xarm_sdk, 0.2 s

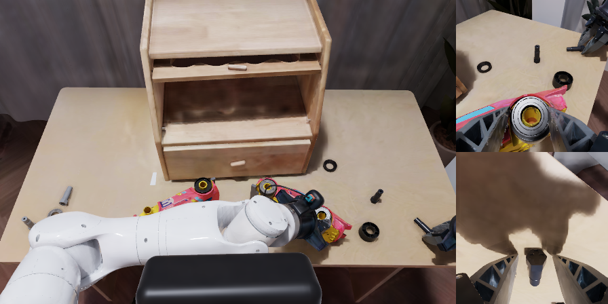R 340 -525 18, 35 20 -91, -49 87 0, 37. L 341 -221 117, 39 -68 -63, -87 -50 0, 37. Camera -4 2 853, 58 -2 -81, -2 -100 1
right.set_servo_cartesian([339.6, -524.6, 18.2, -180.0, 24.1, -150.3])
right.set_gripper_position(365)
left.set_servo_cartesian([340.7, -221.0, 116.7, -180.0, -51.2, -60.0])
left.set_gripper_position(366)

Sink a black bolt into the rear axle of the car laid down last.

right.set_servo_cartesian([339.4, -524.8, 18.3, -180.0, 24.1, -150.4])
right.set_gripper_position(357)
left.set_servo_cartesian([341.1, -221.1, 115.8, -180.0, -44.9, -59.6])
left.set_gripper_position(0)
